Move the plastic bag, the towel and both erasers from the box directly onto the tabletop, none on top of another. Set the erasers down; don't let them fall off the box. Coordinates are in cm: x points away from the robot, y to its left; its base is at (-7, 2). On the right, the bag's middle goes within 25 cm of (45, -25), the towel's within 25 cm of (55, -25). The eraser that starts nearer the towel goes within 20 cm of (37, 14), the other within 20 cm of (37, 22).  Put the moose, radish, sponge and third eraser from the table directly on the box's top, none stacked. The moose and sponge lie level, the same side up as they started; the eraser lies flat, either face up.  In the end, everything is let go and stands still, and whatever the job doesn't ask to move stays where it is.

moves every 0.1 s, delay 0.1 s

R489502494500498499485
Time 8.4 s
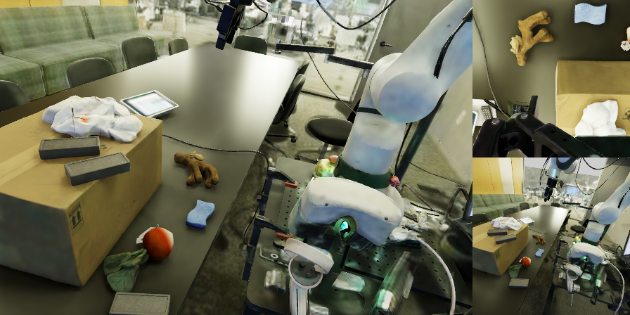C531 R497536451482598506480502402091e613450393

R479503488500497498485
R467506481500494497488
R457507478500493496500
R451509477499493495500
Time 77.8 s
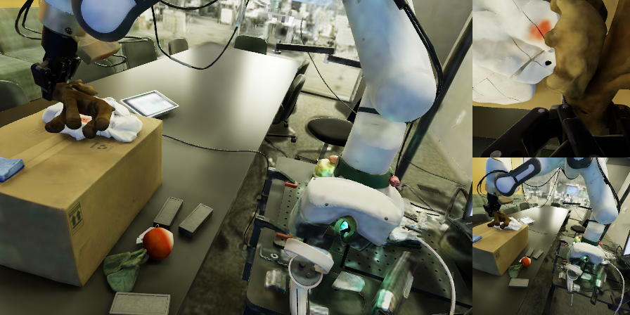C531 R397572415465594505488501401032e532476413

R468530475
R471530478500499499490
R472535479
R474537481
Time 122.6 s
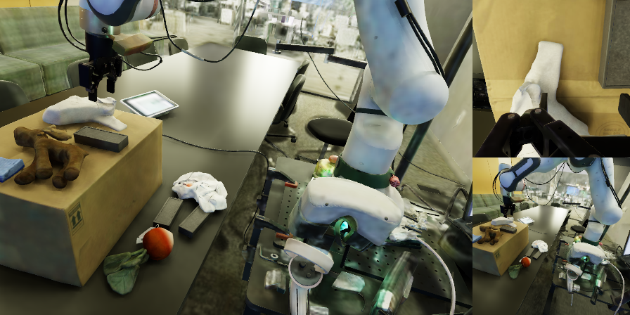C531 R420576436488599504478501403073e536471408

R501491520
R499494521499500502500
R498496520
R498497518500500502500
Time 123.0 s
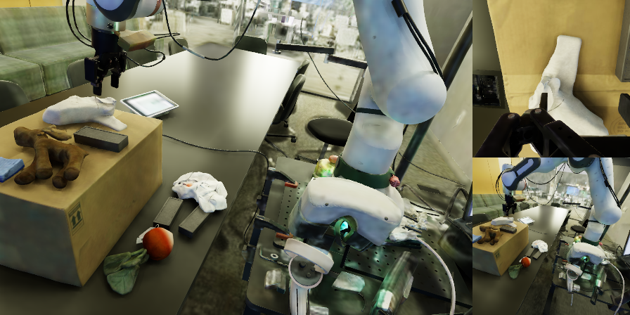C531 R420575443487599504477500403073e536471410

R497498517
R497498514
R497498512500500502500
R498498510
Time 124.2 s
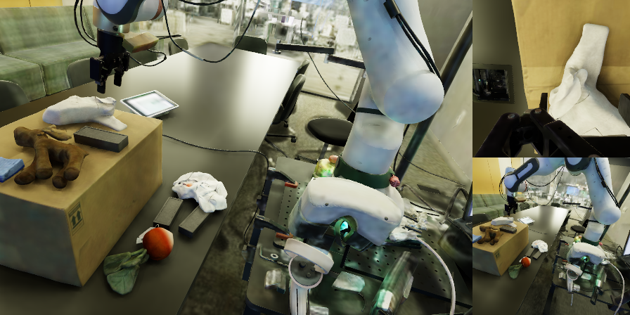C531 R418577452484599505476501403073e534474413

R500495501
R500495501
R501496501
R502497500
R502498499
R502498498
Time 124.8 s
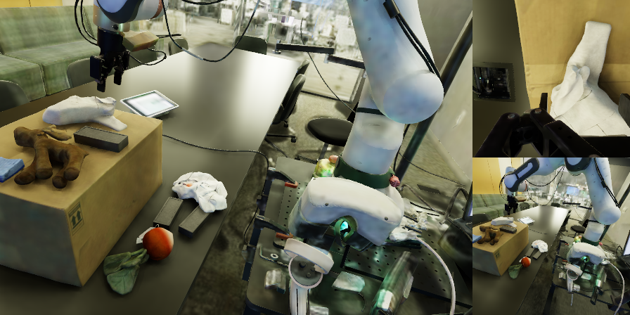C531 R418576453484599505476501403073e534474413

R502498497
R502498498
R502498498
R502498499
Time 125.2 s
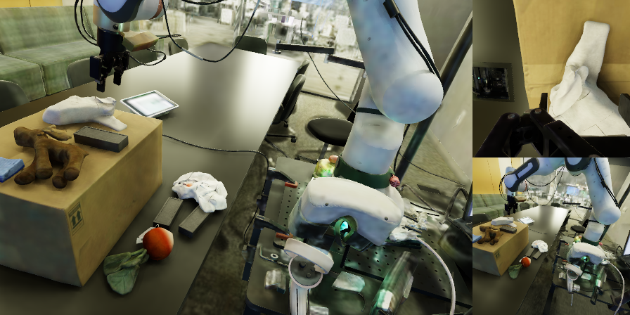C531 R417576453484599504476500403073e534474414

R502498499
R503499500
R503500500
R503500500
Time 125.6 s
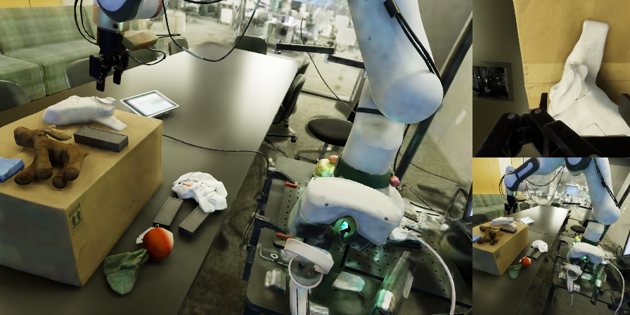C531 R417576453483599504476500403073e534474414

R502500499
hold
hold
hold
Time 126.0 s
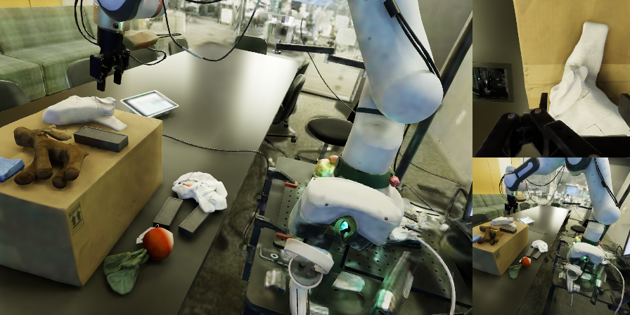C531 R418576453484599504476500403073e534474414

R499513500500501501505
R497526500500501501506
R494539501
R490546502501502502500
R489539503501502502500
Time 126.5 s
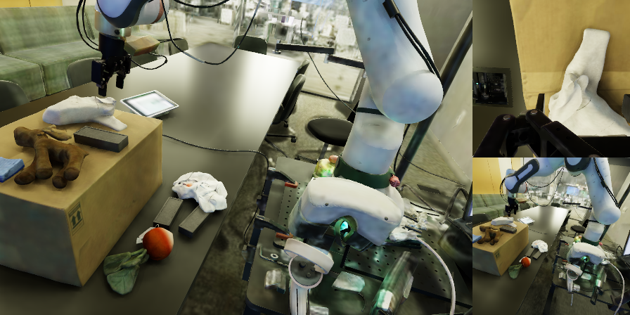C531 R419581452485599504476500403078e533475414

R487536504501502502500
R486530504501503503500
R485524504501503503500
R485522504501503503500
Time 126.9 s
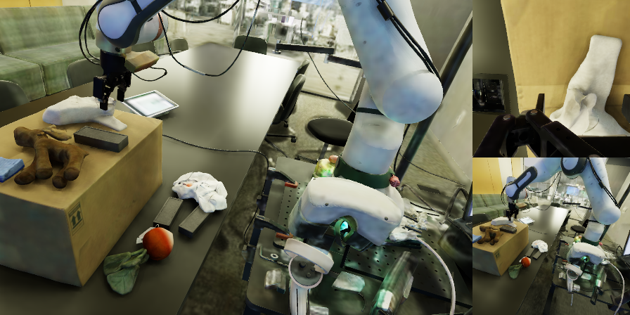C531 R419591452486599504476500403078e530479415

R485520504501503503500
R484518504501503503500
R484516504501502503500
R484516504501502503500
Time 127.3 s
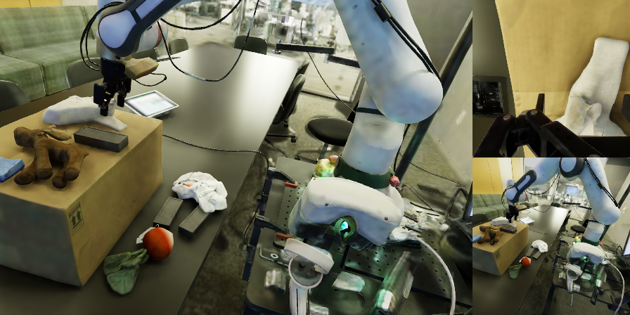C531 R418595453486599504476500403078e529481415

R484515504500502503500
R484516503500503503500
R485515504501502503500
R485512504501502503500
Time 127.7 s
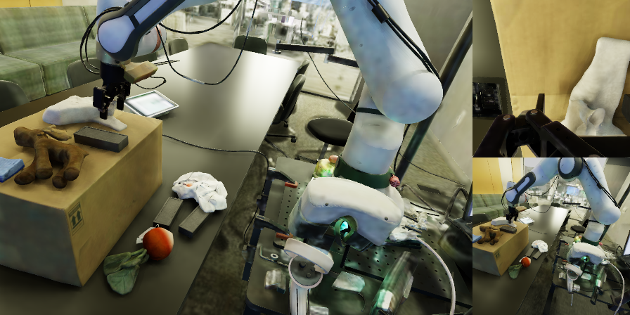C531 R418598453486599504476500403078e527483415

R486509504501502503500
R486507504501502503500
R487506503501502503500
R487506503501502503500
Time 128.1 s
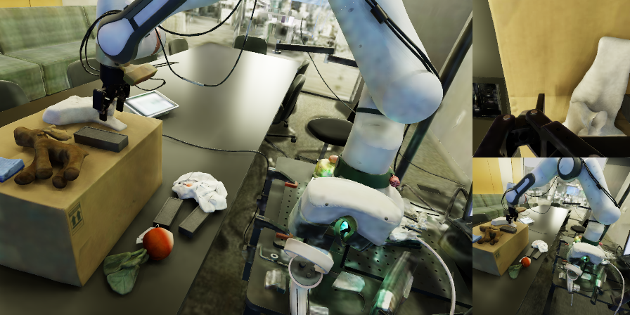C531 R417599453485599504476500403078e527484416

R489506503
R493505502
R496503501
hold
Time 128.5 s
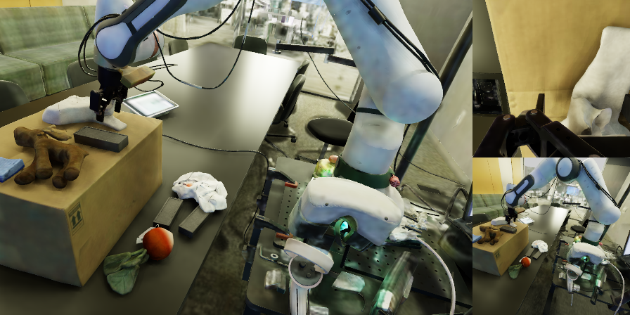C531 R415601454483598505475500403078e526486416

hold
R501498499
R501498499
R502499499
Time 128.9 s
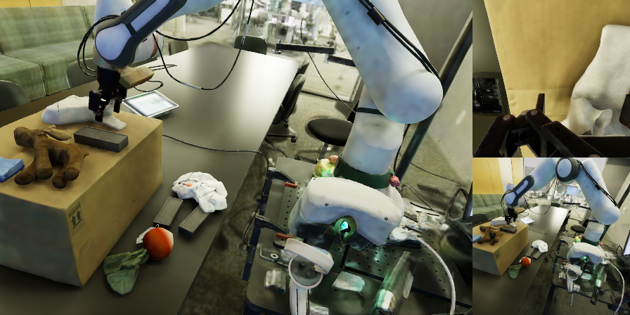C531 R414601454483598505474500403078e525486416

R502499499
R502499499
R502499499
R502499499
R502499499
R502499499
R502499499
R502499499
R502499499
R502499499
R502499500
R502499500
R502499500
R502499500
R502500500
R502500500
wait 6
R501500500500500499460
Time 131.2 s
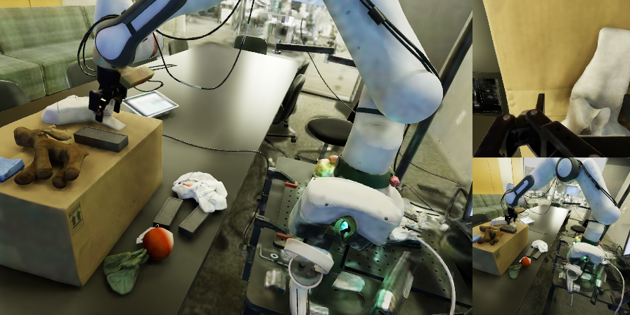C531 R414600454483598505474500403078e525486416

R501500500500500499460
R500500501500500500460
R499500501500500500460
R499500501500500500460
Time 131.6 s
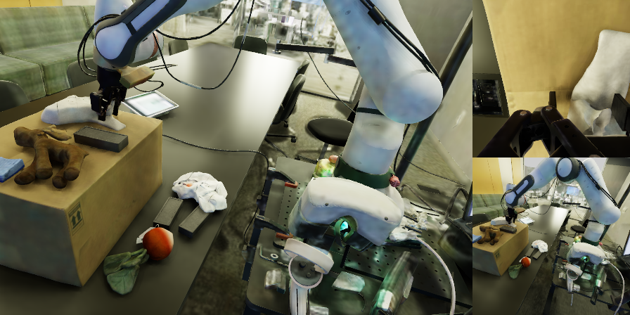C531 R414600453483599504474500403053e525486416

R499500501500500500460
R499500501500500500462
R499500501500500500470
R499500501500500500471
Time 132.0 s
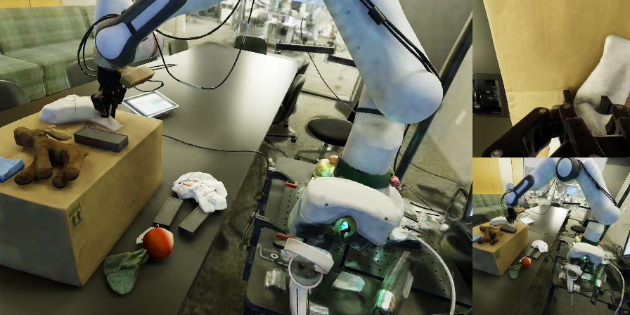C531 R414600453483599504474500403029e525486416

R499500501500500500471
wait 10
R499489500
R499476500
R500454500
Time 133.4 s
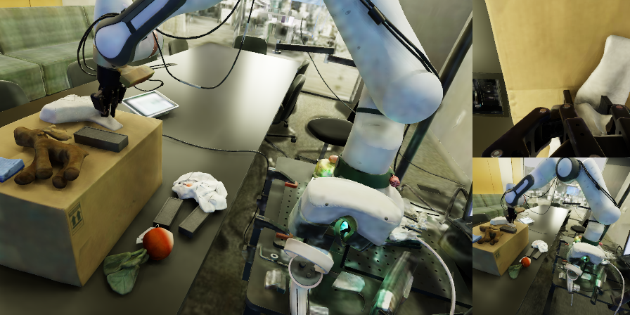C531 R414599454483599504474500403029e526485416

R502436499
R505424502
R509420505500498500490
R516424515500497500490
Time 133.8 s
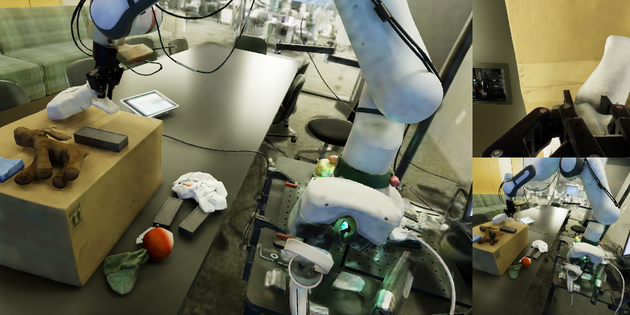C531 R413582454483598504474500403029e530480415

R522431524500496500490
R526450533500495500490
R528465538500495500490
R528477538500495500490
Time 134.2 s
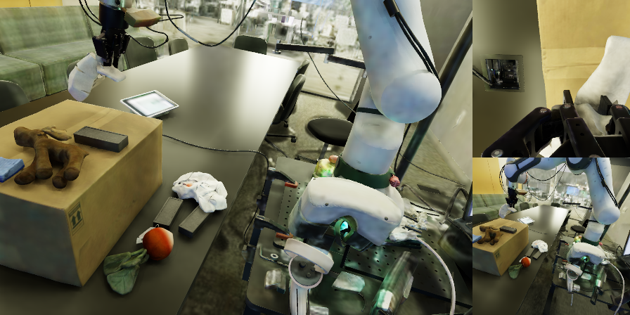C531 R418561462483598505476500403028e537472415

R520489525499496500490
R520498524499496500490
R522504525499496500490
R526508531499496500490
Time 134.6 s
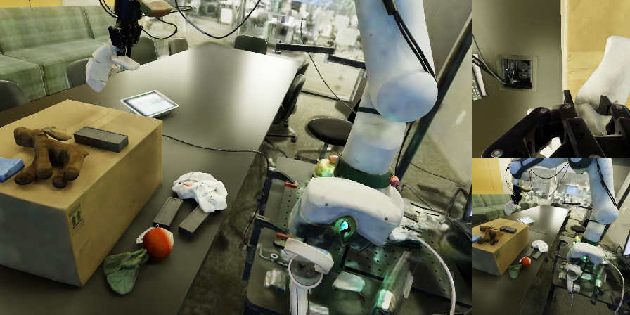C531 R424557472484599505477501403028e540470418

R522506524499496501490
R521512525499496501490
R520518524499496502490
R521524528500496502490
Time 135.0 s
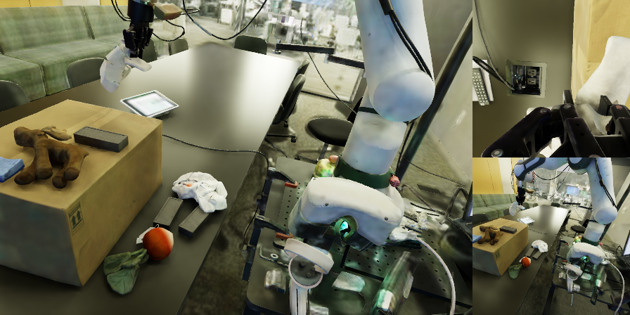C531 R430560481485599504479500402028e541470421

R516520522500496502490
R514525523501496503490
R511530522501496503490
R512537525501496503490
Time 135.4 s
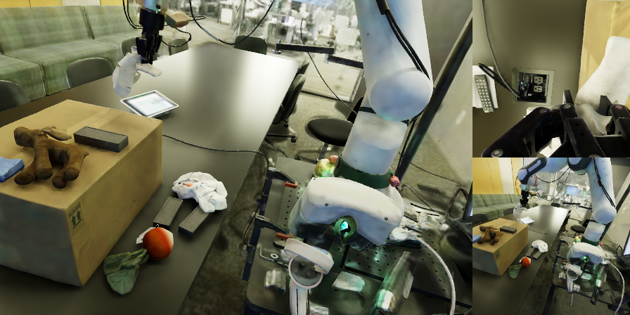C531 R436566488485599503481500402028e542470424

R509531520500497503490
R508534520500496503490
R507536519501496503490
R508540520501496503490
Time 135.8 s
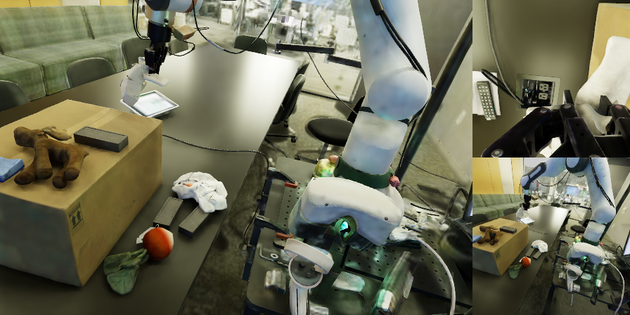C531 R440575495486599502483500402028e541473427

R505533515501497503490
R505536515501497503490
R504538514501496503490
R505543515500496503490
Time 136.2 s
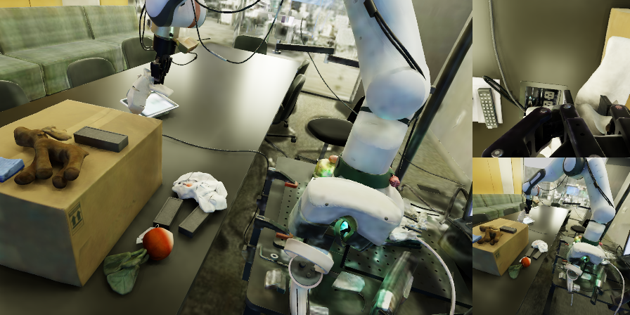C531 R443585499486599502484500401028e539477430

R503535512500496503490
R502537512500496504490
R500539511501496504490
R500544512501496504490
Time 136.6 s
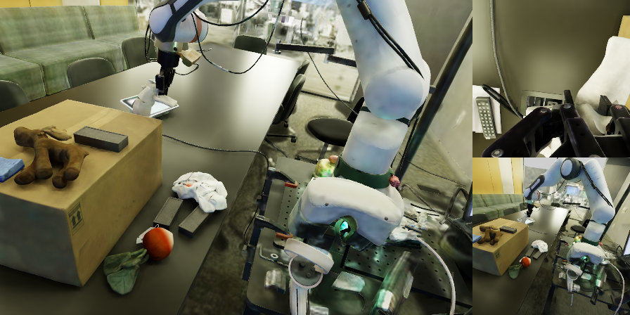C531 R446596503486599502486500401028e537481434

R499535509500497504490
R498538509500497504490
R497539509500497504490
R496544511501496504490
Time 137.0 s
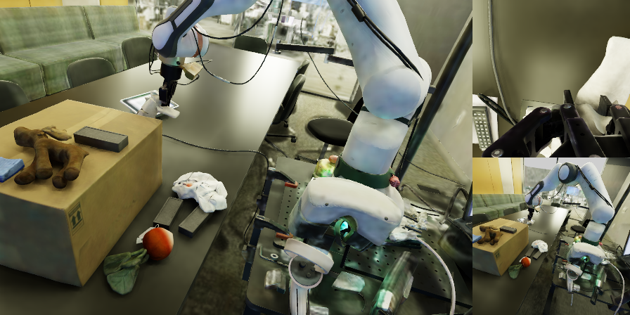C531 R448608505486599502488500401028e535486437

R495536509501497504490
R494539509501497504490
R493541508500497504490
R492545508500496504490
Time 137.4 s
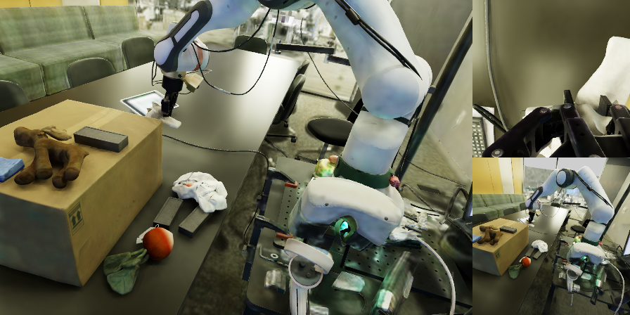C531 R449619506487599502490500401028e533493440

R492536508500497504490
R495539509501497505490
R497541509501498505490
R500545509501498505490
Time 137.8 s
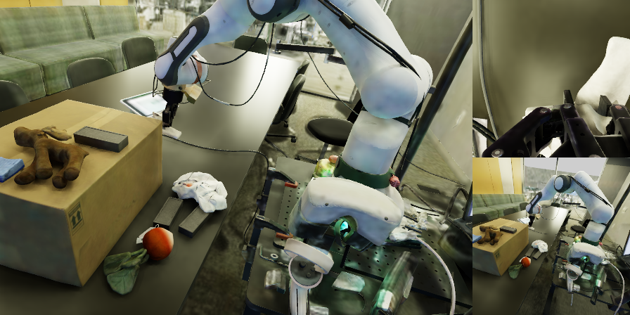C531 R450630507487599501492500400028e531500443

R504548511500498504490
R506549512500498504490
R503538511500499505490
R503536511501499505490
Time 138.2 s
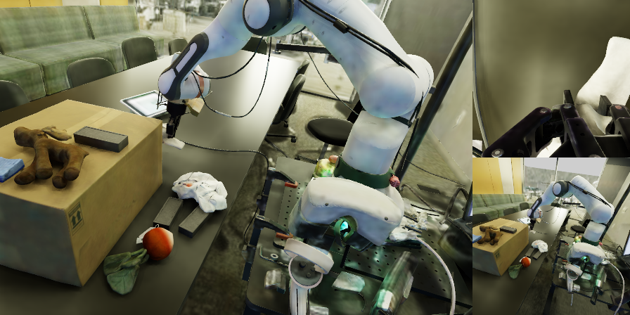C531 R454643509487599501493500400028e530508446

R503534510501499505490
R500525508501499504490
R500524507500499504490
R499522507501499505490
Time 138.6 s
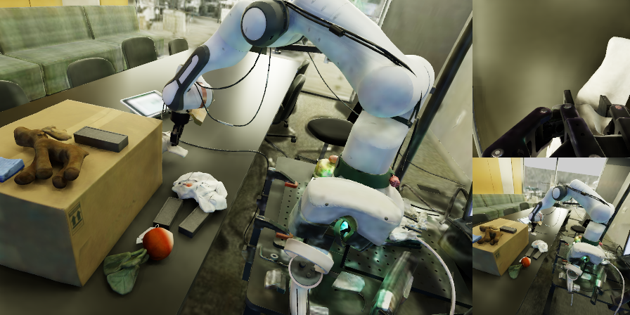C531 R457652511487599501492500400027e531515449

R498519507501499505490
R498518507501499505490
R498517506500499504490
R497515506500499504490
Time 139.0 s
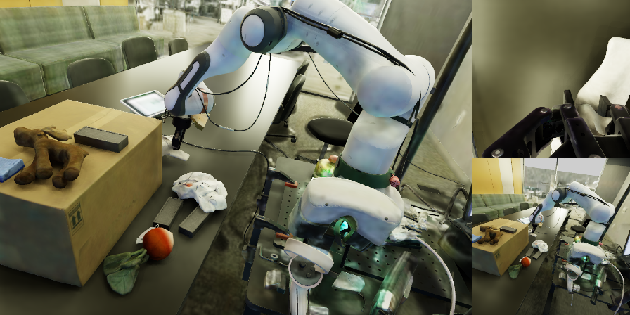C531 R459657512487599501493500400027e531518450

R497513505501499504490
R497512505501499504490
R497511504501499505490
R497512505501499505490
